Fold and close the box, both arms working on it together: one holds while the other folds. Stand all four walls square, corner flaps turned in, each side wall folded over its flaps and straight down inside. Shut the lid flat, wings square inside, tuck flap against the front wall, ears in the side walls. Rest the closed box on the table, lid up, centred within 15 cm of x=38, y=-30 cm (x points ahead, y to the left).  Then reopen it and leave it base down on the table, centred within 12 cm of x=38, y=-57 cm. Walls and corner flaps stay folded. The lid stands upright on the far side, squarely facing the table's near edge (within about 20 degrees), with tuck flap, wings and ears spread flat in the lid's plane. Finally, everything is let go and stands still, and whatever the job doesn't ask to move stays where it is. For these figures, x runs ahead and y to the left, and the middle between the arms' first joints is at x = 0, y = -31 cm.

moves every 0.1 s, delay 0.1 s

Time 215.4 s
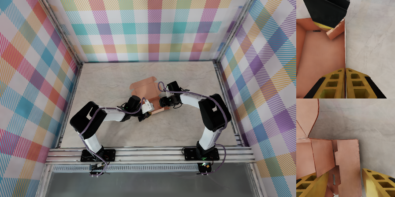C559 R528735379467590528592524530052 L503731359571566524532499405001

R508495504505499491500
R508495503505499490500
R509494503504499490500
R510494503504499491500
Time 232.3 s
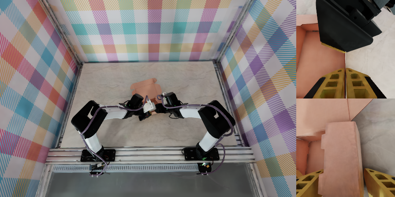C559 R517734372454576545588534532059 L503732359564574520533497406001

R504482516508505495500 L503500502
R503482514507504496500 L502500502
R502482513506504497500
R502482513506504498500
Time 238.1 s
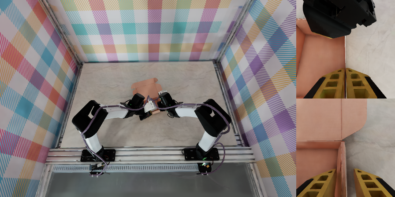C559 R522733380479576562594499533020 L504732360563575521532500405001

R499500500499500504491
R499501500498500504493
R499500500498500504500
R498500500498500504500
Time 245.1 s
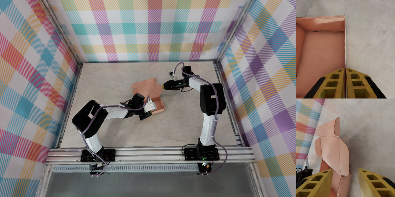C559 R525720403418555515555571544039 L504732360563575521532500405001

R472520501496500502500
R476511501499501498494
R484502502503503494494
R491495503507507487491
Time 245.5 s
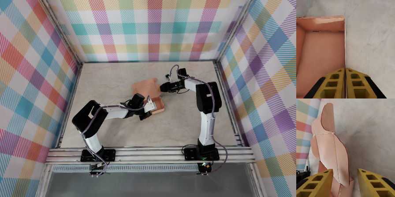C559 R517725401418556510554573541034 L504732360563575521532500405001

R495493504509509480494
R496488503512511476491
R498482501513512474494
R502483500512513473495
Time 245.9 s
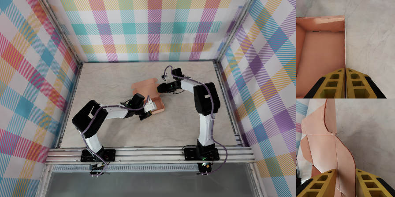C559 R514726401427567517566561543025 L504732360563575521532500405001

R505488498510514472500
R507493498509514472500
R507491499510515472500
R507485503512515473500
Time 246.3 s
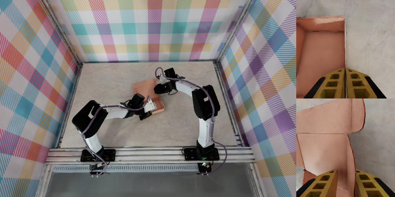C559 R512726399447581525581540543021 L504732360563575521532500405001

R507477506515515473500
R507473508516515474495
R506473507516514475495
R503473506516514475500
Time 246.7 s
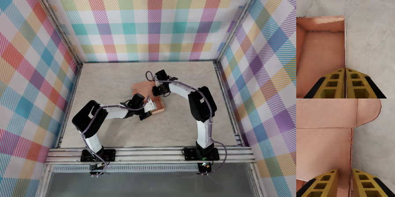C559 R512726398475590536592510538017 L504732360563575521532499405001

R501476505516513476500
R501481505513511483500
R507491504509510488500
R516501504505509490500
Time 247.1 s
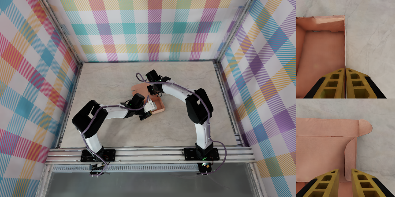C559 R507720397487588546593495536017 L504732360563575521532499405001

R517502506504509492500
R513500506504507494500
R511499506505507495500
R509498506504506496500
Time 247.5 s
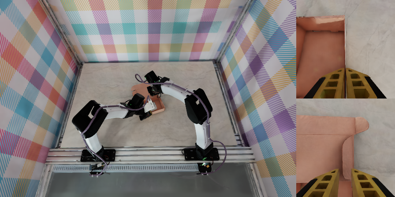C559 R509720397493588547594490533017 L504732360563575521532499405001

R507498505504504497500
R505499503503503498500
R502499502
hold
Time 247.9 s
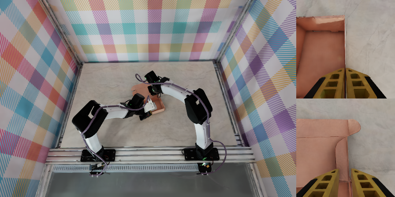C559 R511720399498587550595486528017 L504732360563575521532499405001

hold
hold
hold
R497498502499498500517
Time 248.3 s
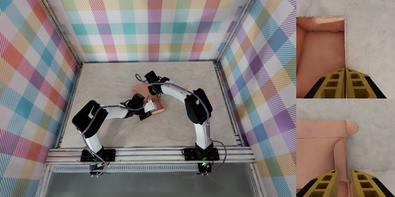C559 R511720399499587550595485528017 L504732360563575521532499405001

R496496504499498500517
R495494506499497500528
R494491505498496499519
R496499503498496499510
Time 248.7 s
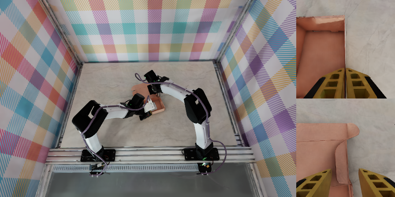C559 R510719400498586551595486528046 L504732360563575521532499405001

R498508501497497499500
R500517499497497499500
R499521500497497499500
R500516501498497499500
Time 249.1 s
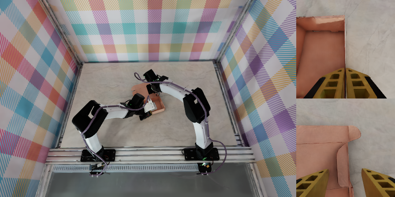C559 R509720401498586550595485528051 L504732360563575521532499405001

R501512500498497500500
R501508500498497500500
R502506500498497500500
R503506500498497500500
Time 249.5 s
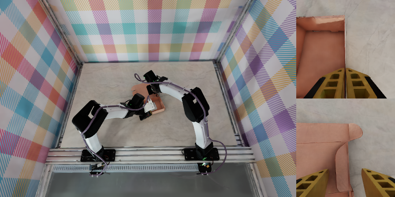C559 R510722402499587550595485528051 L504732360563575521532499405001

R504505500498497501500
R505505500498497501495
R505504499498497501495
R504500499498497501488
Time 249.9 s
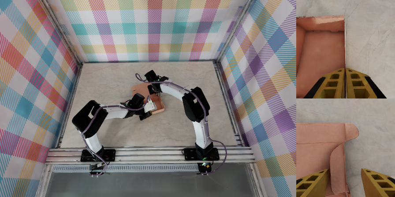C559 R512723403500587550595484528049 L504732360563575521532499405001

R503496499499497502491
R504494499499496502486
R506493499499496502490
R503493499499496502494
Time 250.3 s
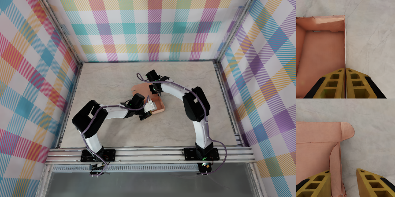C559 R514724403501587549595483528032 L504732360563575521532499405001

R500491498500496503500
R497490497500496503500
R496490497500496503500
R496490497500496503500
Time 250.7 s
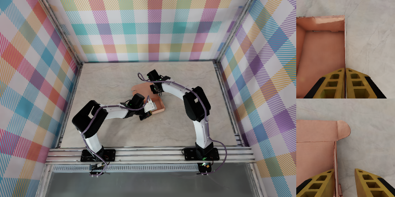C559 R515724404502587549594483528029 L504732360563575521532499405001

R496490497500497504500
R497490498500497503500
R498489499501498503500
R499490500
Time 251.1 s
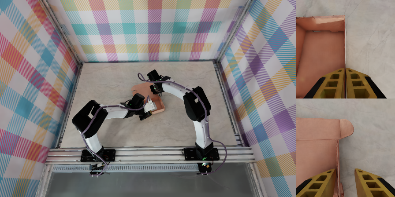C559 R515724403499588548594484531029 L504732360563575521532499405001

R500493500
hold
R500502501
R500502501
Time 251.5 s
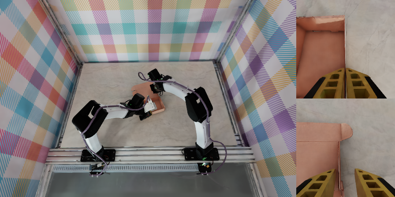C559 R514721403497587549594486531029 L504732360563575521532499405001

R500502501
R500502500
R500502500
R500502500
R500502500
R500502500
R501503500
R501503500
R501502500
R501502500
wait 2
R498497498499500501500
R495492496498500503500
R497480492498500505500
R498467489497500507500
R504473477500500509500
R509479468505499511500
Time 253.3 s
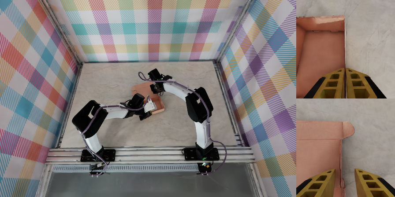C559 R514719400494588547594489532029 L504732360563575521532499405001

R508487472505500509500
R504495475507499511500
R499498479510499513500
R499498482508499511500
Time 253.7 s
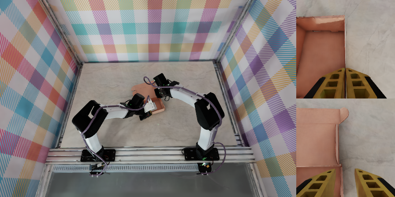C559 R521721389489586549594494532029 L504732360563575521532499405001

R498493482510499512500
R494490484513499514500
R495492483511499512500
R490498491510499511500
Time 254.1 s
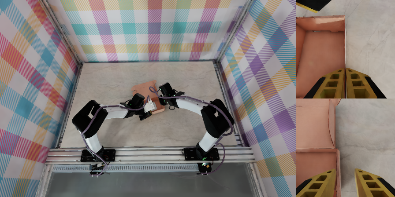C559 R526724379484583554595497532029 L504732360563575521532499405001

R486501502510499511500
R488506502508499509500
R488506503506499507500
R487504506505499507500
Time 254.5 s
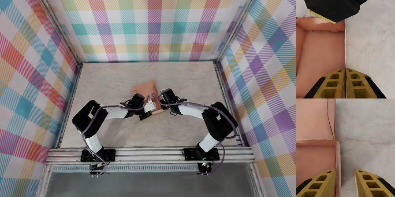C559 R526727379481579558595500532029 L504732360563575521532499405001

R487506505504499505500
R489508502502499504500
R491510500
R491510499
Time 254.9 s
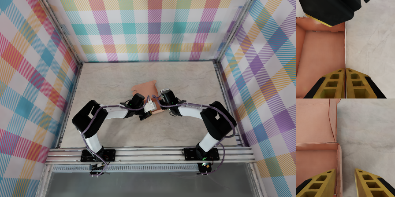C559 R524729380478576562595502532029 L504732360563575521532499405001

R491511499
R492513499
R492512499
R492509499
